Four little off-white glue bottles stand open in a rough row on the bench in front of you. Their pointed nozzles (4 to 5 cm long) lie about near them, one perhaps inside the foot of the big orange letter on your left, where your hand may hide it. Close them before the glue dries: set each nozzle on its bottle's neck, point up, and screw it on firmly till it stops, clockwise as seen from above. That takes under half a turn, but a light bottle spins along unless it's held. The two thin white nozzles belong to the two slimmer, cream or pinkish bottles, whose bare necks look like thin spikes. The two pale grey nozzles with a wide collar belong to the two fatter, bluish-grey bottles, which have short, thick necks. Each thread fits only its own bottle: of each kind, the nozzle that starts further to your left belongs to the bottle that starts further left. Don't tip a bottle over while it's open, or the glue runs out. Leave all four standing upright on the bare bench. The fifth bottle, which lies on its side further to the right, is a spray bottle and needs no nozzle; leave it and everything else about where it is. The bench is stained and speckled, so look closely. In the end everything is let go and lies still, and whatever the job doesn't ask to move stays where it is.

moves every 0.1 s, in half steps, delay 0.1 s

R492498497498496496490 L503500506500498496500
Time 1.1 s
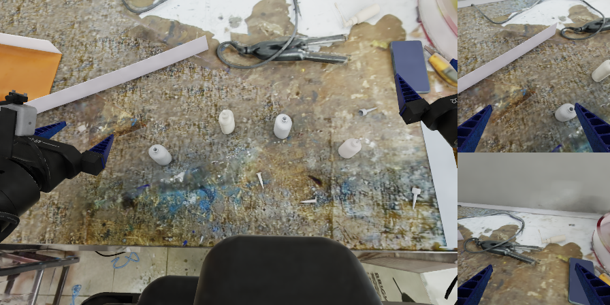C573 R578620323476525594597502524104e611646217 L422626302525561575595498470104e378595193

R483496496495494494490 L505498510501496490500
R467488492491488487485 L510498521500494480500
R452486487486482481490 L513498529501492472500
R446486484485478477485 L516498534501490468500
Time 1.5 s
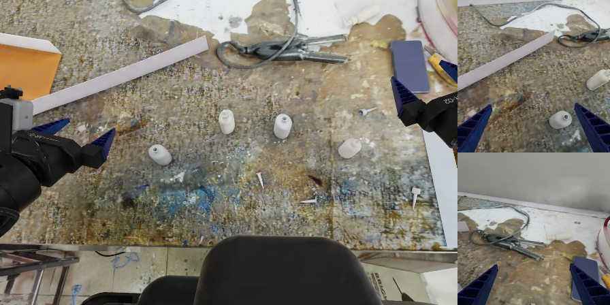C573 R573619321472532591595497531088e614640219 L423626305529557577596488473104e378595194

R446492482483476478490 L516498534500488466500
R451500477483476478485 L516498536500488466500
R455504475485478477489 L516498538500490466500
R457510473483478476485 L521498542502490466500
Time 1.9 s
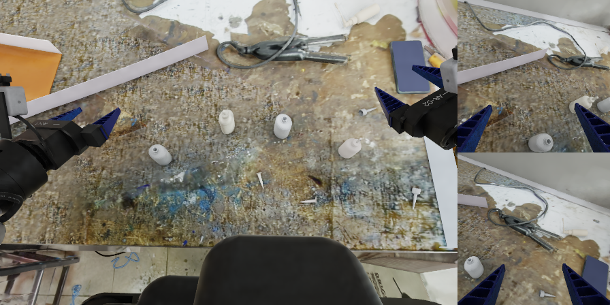C573 R562619316463547580587486548070e618624225 L427624313536548580592465480104e377594197

R459514472483476476490 L523496546506488465500
R463518470483476478485 L530496551511490469500
R462520468483476478489 L538496554513492470500
R467520471485480477485 L544498554516498480500
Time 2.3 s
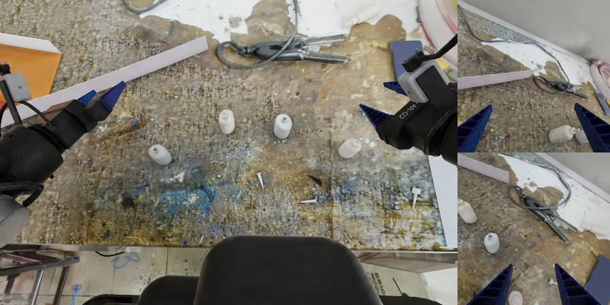C573 R553622310460563566574479564051e619610228 L432622324539533586582445485104e376593204

R471522473486482479490 L548494557521502486500
R480518480488486485494 L548490551519504490500e485542566
R482518478488484485489 L555484558526508497500e490538577
R477526470486480481490 L557484560529512505500
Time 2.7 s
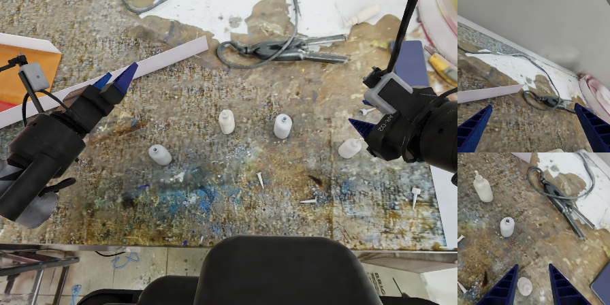C573 R547627304461574555562477575037e617599231 L439621333541521589577440478104e375596215

R480518478491486487495 L541488546523510506500e503514562
R477524474490484485500 L541488544524514514500e506506560
R474534465486478479500 L543488542524516519500
R471542459483476476500 L543486540522518522500
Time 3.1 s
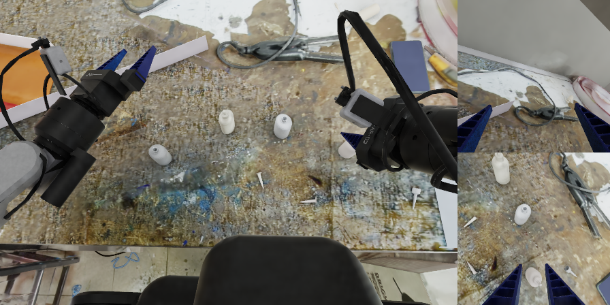C573 R542633297466585541546478586030e613599241 L448619343548508587579452461104e375600228

R473544457483476478500 L547486539523522524500e510528555
R475548454483476478500e471492543 L546486535523522526500
R477552454483474476500e470486539 L541486530521520524500
R483554454483476476500 L541484524518520522500
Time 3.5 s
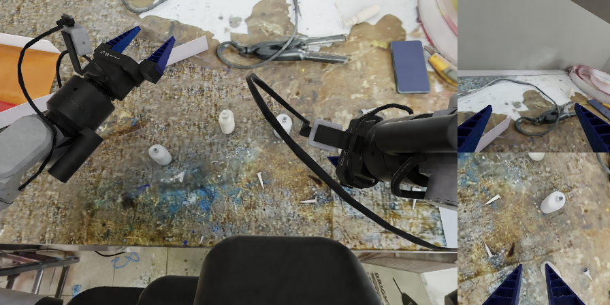C573 R538642290474593527530482594030e608600250 L456617349559505581578472445104e377604237

R485556453483476478500 L542486520517520522500
R491536469490484485500 L528490513510512515500
R495538470491486487500e485484512 L527490505507510513500
R494550464488484483500e481482514 L536490498510514515500
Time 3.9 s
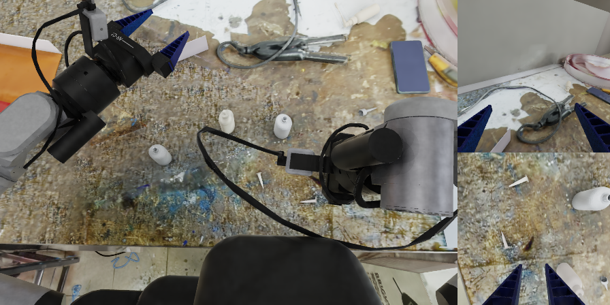C573 R535651282483598514514488598030e602600258 L463615352567506574574488434104e380602244

R498548464488486483500 L534488498509512513500
R497540470493488489500 L522492500505508510500
R499534476495488490500 L516496498503504506500
R502532478493490491500e487490509 L512496497502502504500
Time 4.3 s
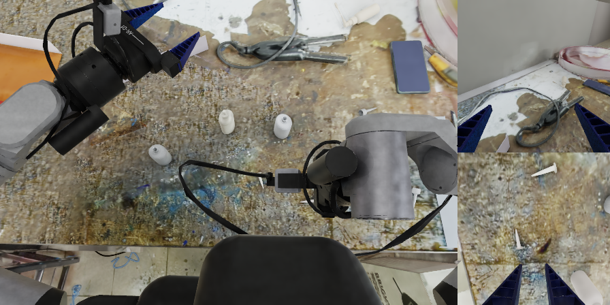C573 R534660275492599506504494600030e598599261 L469613351572508569570497428104e382599247

R502526482493492493500e490482505 L510498497502502502500
R502520486495494494500 L508498497502502502500
R501514490498496496500 L508500499
R499512492498496496500 L506500499
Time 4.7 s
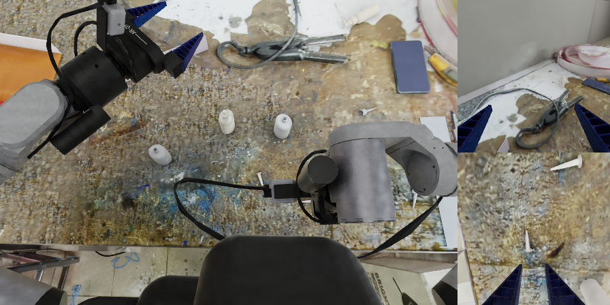C573 R535665272496600502498498600030e596598263 L471612351572508568569499427104e382599248

R499512492e492484503
R499510494500498496500e494478499
R503508494
R501508492498498496500
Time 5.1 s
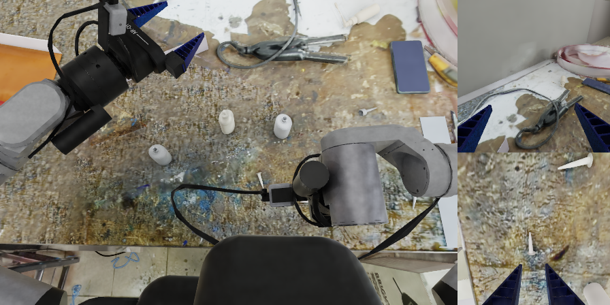C573 R534667270499600501496499600030e595596263 L471612351573508568569500427104e382598248

R499508494
R500506498498498498500
Re500488498
Re500488496
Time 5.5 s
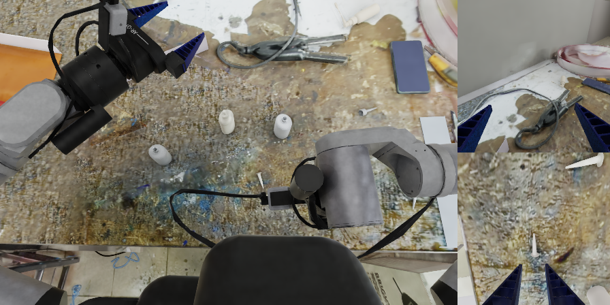C573 R534669269500600500495500600030e594596264 L471612351573508568569500427104e382598248

hold
hold
hold
R500510500
R502520500
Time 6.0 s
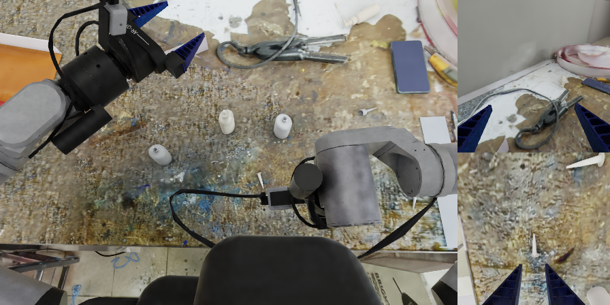C573 R534669270500600500495500600030e594595264 L471612351573508568569500427104e382598248

R502536500
R502544498
R502538496
R502528496
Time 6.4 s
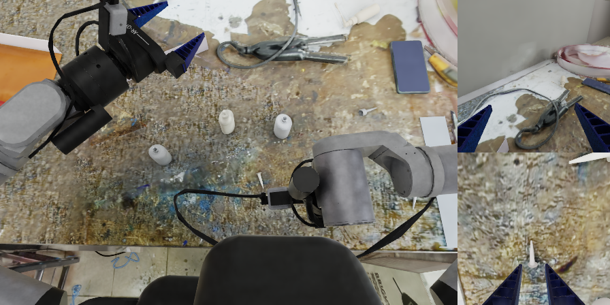C573 R535676270500600500495500600030e594598265 L471612351573508568569500427104e382598248

R500518498
R500512496
R500506498500498500469
R500502498500498500469
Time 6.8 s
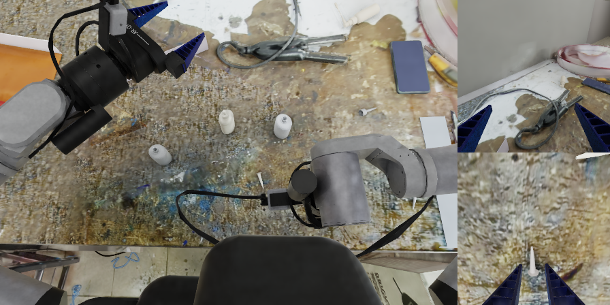C573 R535679270500600500495500600023e594600265 L471612351573508568569500427104e382598248

R498502498500498500483
R498502498500498500493
R500502498500500500493
R500500498500500500493
R498488498
R500476498
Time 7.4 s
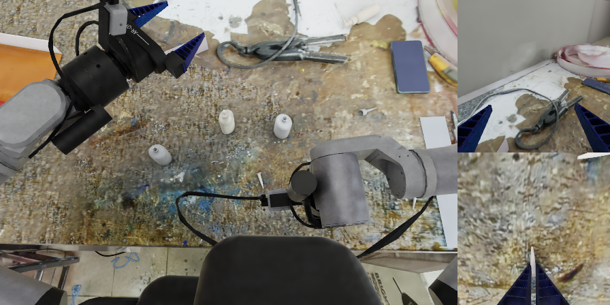C573 R535679269500600500494500600007e594600265 L471612351573508568569500427104e382598248

R497452506502502504493
R493434513505504508493
R483430526509506513493
R477432533510508519493
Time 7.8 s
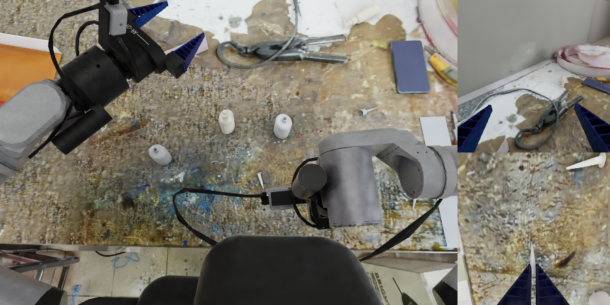C573 R533667271495600502496498600007e596595262 L471612351573508568569500427104e382598248

R483454526508508515493
R479456530508510517493
R472450535511512523493
R479458530510510519493
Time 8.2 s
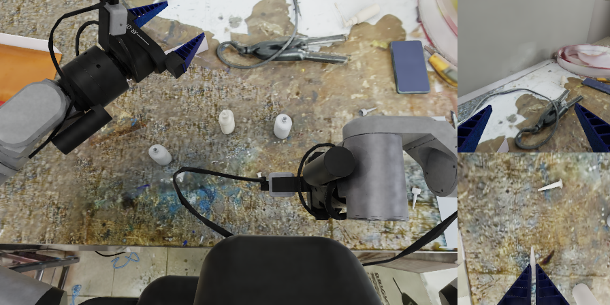C573 R528658277482598509504492600007e600591257 L471612351573508568569500427104e383598248

R481458530510510519493 L511504491500502502491
R476450539511514527493 L522508483498504502491
R485462528508510519493 L517506486498504502495
R488468523506508515493 L526512479500504502492
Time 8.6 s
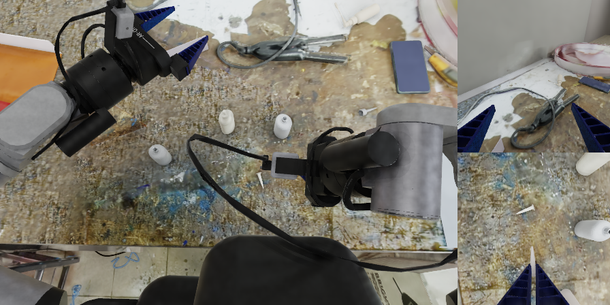C573 R524650282470594516512487598007e603590253 L474613349574510567567500426096e383598248

R485462530508510521493 L544520465498506502492
R487462532510512521493 L548522463496506504495
R489466529508510517493 L548522463498506504491
R489466529508510519493 L552526460498508504491
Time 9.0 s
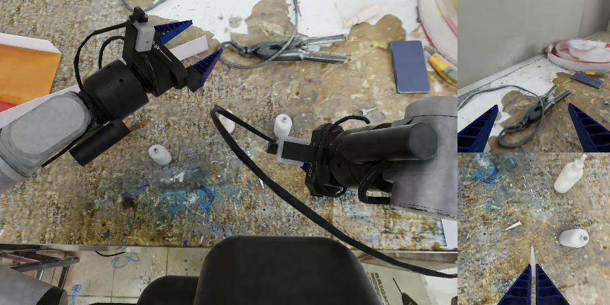C573 R521643288457587524521483596007e607589247 L483617342576512564565500424085e384596250

R489462531508512521493 L556530458496510504495
R496478519505506511493 L533516474
R496478521505506511493 L533518474498504502492
R493468527508510517493 L543526469498504502492
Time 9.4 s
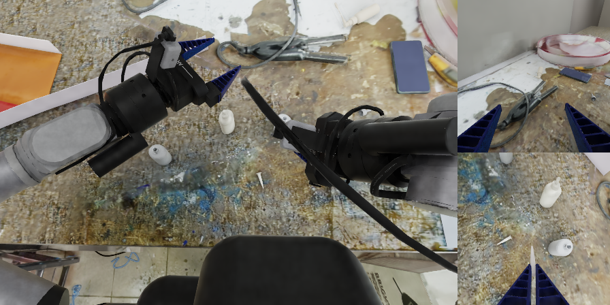C573 R519638293450581530527482594007e609589244 L491622336578514561561501421079e386595252

R492462533508512521493 L556534458496508504495
R496478521505506511493 L533520474498506502500
R498478522505508511493 L531518474498506502492
R495468531508510517493 L541528469498504504492
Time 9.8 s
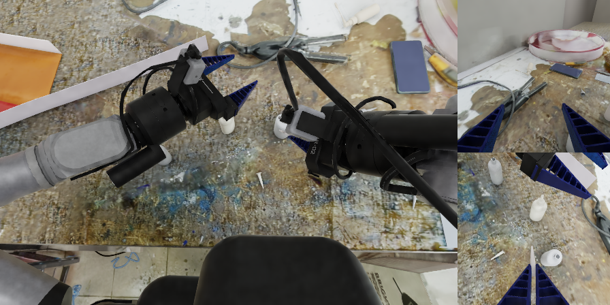C573 R517632298443574537535481592007e611589241 L499627330580517557558501419071e389594256

R496464535510510519493 L554536458498508504495
R498478522505506511493 L533522472498506502500e510514517
R500478522505508511493 L531522474498504502494
R497468528508510517493 L541526469498504502495
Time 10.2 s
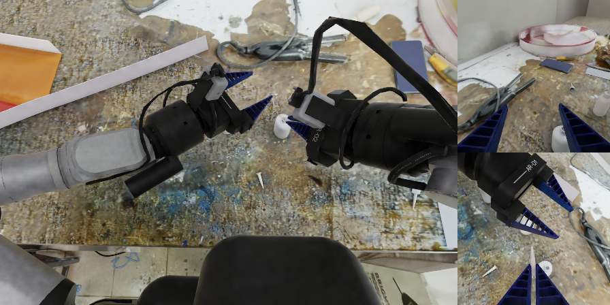C573 R516627303438565543542481589007e612589238 L508632324582519554555501416064e392596260

R498464534510510519493e509510487 L552536458496508504500
R500480520505506511493e506510495 L532522476
R500480520505506513493 L532524476498504502500
R499470530508510519493 L541532471498506502500
